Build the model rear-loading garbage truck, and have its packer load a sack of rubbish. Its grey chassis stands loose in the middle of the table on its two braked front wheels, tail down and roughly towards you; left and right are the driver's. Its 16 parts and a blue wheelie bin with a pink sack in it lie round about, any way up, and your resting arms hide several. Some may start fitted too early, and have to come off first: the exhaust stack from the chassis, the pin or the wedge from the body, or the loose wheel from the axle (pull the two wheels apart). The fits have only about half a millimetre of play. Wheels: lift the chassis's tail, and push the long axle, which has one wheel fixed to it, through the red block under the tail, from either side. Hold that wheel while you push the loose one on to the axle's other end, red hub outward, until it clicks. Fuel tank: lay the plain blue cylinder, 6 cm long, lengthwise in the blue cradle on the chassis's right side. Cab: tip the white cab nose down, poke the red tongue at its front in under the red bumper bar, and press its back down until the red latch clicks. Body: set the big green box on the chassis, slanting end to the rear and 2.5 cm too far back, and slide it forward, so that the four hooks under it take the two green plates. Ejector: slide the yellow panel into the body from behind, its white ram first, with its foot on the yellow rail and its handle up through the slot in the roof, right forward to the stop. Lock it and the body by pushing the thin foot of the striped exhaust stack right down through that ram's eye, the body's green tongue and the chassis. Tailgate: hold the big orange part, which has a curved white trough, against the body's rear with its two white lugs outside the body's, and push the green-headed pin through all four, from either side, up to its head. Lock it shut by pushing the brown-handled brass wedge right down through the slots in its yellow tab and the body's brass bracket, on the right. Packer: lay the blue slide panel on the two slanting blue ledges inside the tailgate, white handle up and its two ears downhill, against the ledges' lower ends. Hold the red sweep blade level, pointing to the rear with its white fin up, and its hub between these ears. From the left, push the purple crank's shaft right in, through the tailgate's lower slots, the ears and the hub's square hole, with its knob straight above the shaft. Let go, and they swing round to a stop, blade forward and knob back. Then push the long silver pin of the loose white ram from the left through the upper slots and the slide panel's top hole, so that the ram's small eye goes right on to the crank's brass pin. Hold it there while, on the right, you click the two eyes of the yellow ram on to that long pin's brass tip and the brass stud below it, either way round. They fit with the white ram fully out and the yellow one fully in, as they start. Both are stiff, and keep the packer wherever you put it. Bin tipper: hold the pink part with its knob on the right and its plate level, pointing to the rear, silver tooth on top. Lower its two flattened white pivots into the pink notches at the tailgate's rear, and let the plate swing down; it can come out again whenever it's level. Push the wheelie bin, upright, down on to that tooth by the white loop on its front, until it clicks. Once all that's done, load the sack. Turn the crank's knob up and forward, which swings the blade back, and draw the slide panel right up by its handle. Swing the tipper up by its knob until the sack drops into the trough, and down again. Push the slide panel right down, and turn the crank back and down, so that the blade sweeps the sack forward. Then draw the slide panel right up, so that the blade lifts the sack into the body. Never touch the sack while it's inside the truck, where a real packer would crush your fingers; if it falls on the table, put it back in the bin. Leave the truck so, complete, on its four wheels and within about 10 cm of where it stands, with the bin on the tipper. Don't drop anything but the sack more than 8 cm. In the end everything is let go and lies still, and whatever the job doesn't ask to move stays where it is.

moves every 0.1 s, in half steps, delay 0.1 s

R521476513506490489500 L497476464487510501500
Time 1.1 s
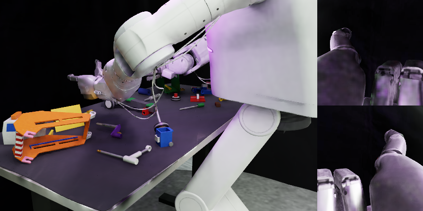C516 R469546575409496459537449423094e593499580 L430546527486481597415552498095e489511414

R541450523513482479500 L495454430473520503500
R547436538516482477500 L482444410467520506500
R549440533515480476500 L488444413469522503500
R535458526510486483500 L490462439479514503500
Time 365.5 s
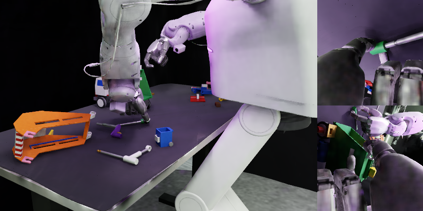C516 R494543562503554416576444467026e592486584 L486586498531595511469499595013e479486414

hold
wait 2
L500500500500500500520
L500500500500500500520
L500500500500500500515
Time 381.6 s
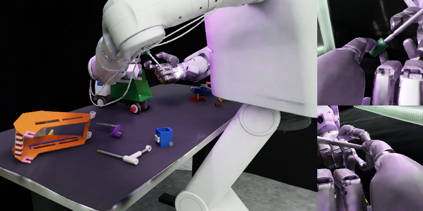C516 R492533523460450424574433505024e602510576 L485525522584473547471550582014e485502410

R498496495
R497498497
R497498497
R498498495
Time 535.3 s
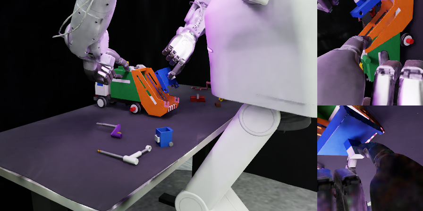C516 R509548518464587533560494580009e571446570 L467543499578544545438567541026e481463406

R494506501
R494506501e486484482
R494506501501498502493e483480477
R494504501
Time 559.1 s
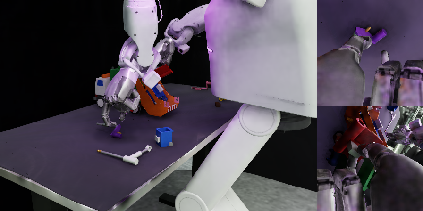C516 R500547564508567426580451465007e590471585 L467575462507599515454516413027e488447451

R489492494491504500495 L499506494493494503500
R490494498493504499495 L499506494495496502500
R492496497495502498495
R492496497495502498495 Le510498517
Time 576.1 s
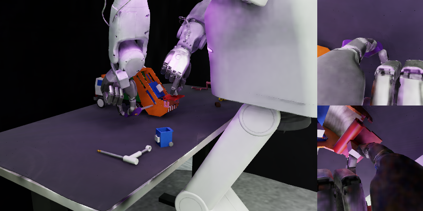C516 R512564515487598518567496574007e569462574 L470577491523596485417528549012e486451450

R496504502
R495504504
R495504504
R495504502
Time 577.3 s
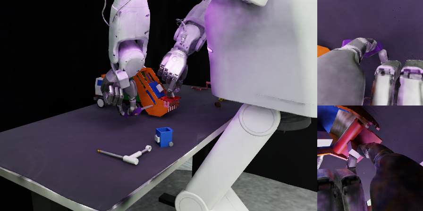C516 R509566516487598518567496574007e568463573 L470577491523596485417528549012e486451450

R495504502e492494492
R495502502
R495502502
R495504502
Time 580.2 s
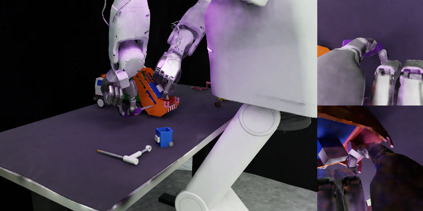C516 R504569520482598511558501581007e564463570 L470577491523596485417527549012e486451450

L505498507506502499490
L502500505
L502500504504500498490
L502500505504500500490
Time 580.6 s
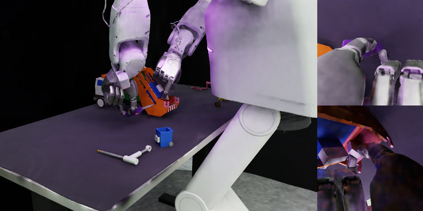C516 R504569520482598511558501581007e564463570 L470577492523597488417526550012e486451450

L505500507506500499490
L504500505
hold
hold
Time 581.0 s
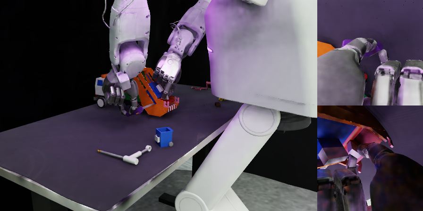C516 R504569520482598511558501581007e564463570 L471577493524597491418525551012e486451449

hold
hold
L499498498
L497498499
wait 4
L501500502
L502500505
L505500507
L505500507
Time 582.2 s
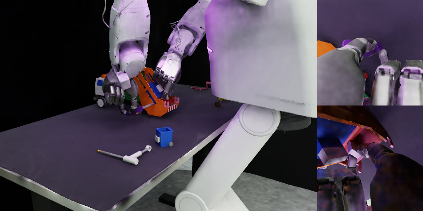C516 R504569520482598511558501581007e564463570 L471577493523597491418525551012e486451449

L505502507
L505502507
L505500507
L503500507
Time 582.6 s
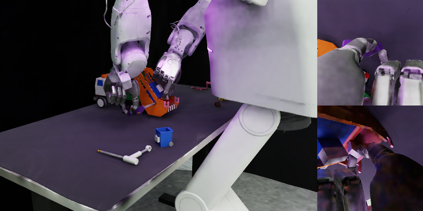C516 R504569520482598511558501581007e564463570 L472577495524597491418525551012e486452450

L503500507
L505500507
L505500507
L505500507
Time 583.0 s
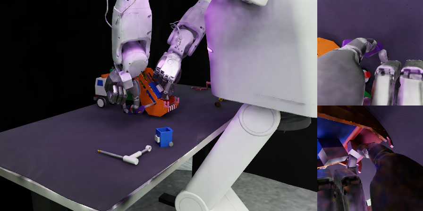C516 R504569520482598511558501581007e564463570 L473577496523597491418525551012e486452451

L505502507
L505502507
L504500505
L505500507
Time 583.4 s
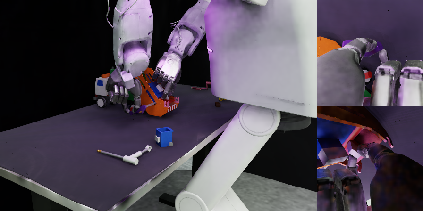C516 R504569520482598511558501581007e564463570 L474577497524597491418525551012e486452451

L505500507
L505500507
L503500507
L503500507
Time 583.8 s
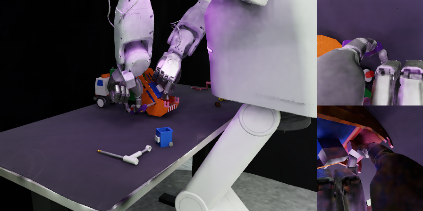C516 R504569520482598511558501581007e564463570 L474577499524597491418525551012e487452452

L505502507
L503502503
Le496502491
Le496502491
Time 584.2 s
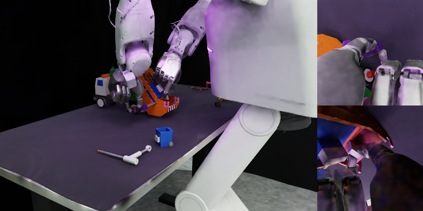C516 R504569520482598511558501581007e564463570 L475577499524597491418525551012e487452452

hold
hold
hold
L499496503502500499490
L500494504
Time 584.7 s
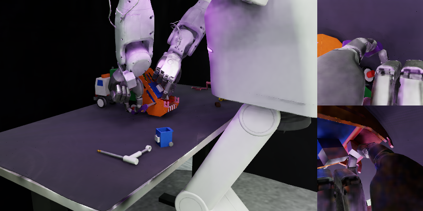C516 R504569520482598511558501581007e564463570 L475577499524597491418525551012e486452451

L501494506503502501490
L500496504
L499494503
L499492503
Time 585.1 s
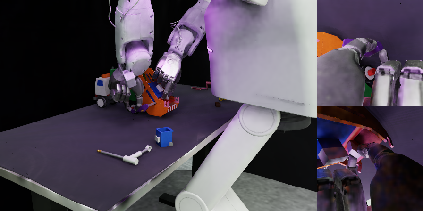C516 R504569520482598511558501581007e564463570 L475576500523597492418524552012e486452451

L499492503
L499492503
L498494501
L498494501
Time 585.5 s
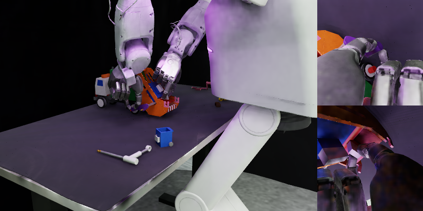C516 R504569520482598511558501581007e564463570 L474575501523597492418524552012e487451451

L500492500
L500492500
L500492500
L500492500
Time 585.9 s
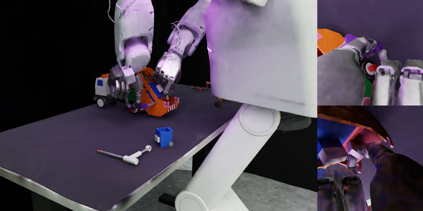C516 R504569520482598511558501581007e564463570 L474573501523597492418524552012e487449450

L501492502
L501492502
L502492499
L502494499
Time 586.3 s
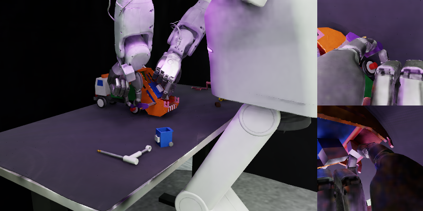C516 R504569520482598511558501581007e564463570 L474571501523597492418524552012e487448450

L500494500
L502494499
L502492499
L502492499
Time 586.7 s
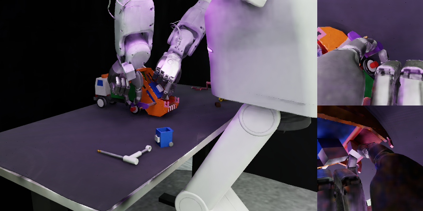C516 R504569520482598511558501581007e564463570 L475570501523597492418524552012e488447449

L504492498
L504494498
L504494498
L504494498
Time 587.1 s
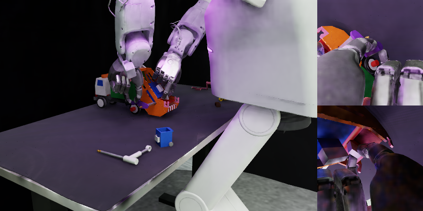C516 R504569520482598511558501581007e564463570 L475569500523597493418523552012e488446449

L504494498
L504494498
L503494497
L503494497
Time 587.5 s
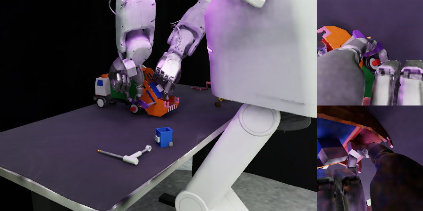C516 R504569520482598511558501581007e564463570 L476567500523597493418524552012e488445448

L505494498
L505494498
L505494498
L504496498
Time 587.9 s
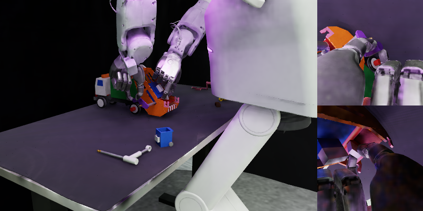C516 R504569520482598511558501581007e564463570 L476566500523597492418524552012e489443448

L503496497
L505496496
L505496498
L505494498
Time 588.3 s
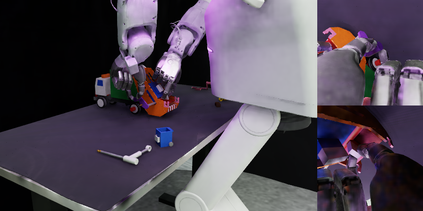C516 R504569520482598511558501581007e564463570 L477565499523597492418524552012e489442447

L505494498
L505496498
L505496496
L505496496
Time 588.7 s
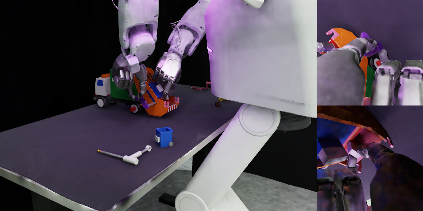C516 R504569520482598511558501581007e564463570 L479564498523597492418524552012e489441447

L505496498
L505498498
L505498498
L505498496
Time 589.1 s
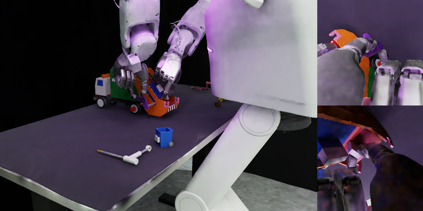C516 R504569520482598511558501581007e564463570 L480564498523597492418524552012e490441446

L505498496
L505498496
L505498498
L505498498
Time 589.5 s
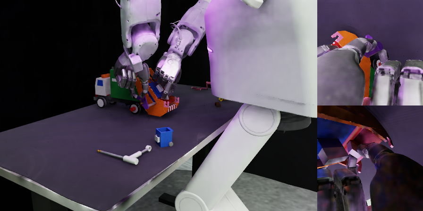C516 R504569520482598511558501581007e564463570 L481563497523597492418524552012e490440446

L507498497
L507498497
L505498496
L505498496
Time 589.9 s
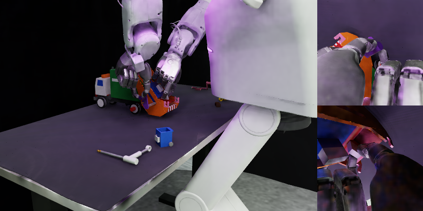C516 R504569520482598511558501581007e564463570 L482563496523597492418524552012e490439446

hold
hold
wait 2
L500500500502500504490
L502500499503500507490
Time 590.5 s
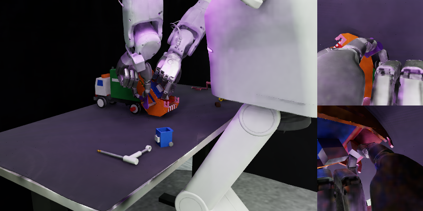C516 R504569520482598511558501581007e564463570 L482563496522597493418523552012e490439445

hold
hold
hold
hold
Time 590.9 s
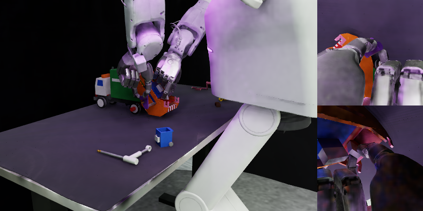C516 R504569520482598511558501581007e564463570 L483563496521598494417521552012e491439446

L502500504
L502500505
L505500507
L503500503
L503502503
